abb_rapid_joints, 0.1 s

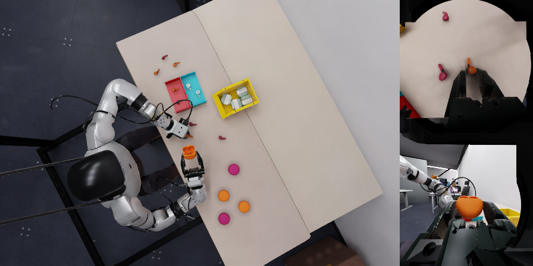R joints -16 -31 9 3 50 -11 67, 254 -51 166, 19 95 26, 98 -21 4, 49. L joints -53 59 -69 -21 -72 31 14, 269 37 10, 44 -56 -70, -78 -62 0, 19. Camera 290 -60 1077, 3 8 -100, 92 -40 0
T_ROB_R: MoveAbsJ [-16.0,-31.3,9.5,2.6,49.5,-11.1,67.4], vmax, fine, tool0;
T_ROB_R: g_MoveTo 49.0;
T_ROB_L: MoveAbsJ [-52.6,59.3,-68.8,-21.1,-72.3,31.2,13.6], vmax, fine, tool0;
T_ROB_L: g_MoveTo 19.4;

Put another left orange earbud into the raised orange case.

T_ROB_R: g_MoveTo 6.0;
T_ROB_L: g_MoveTo 9.3;
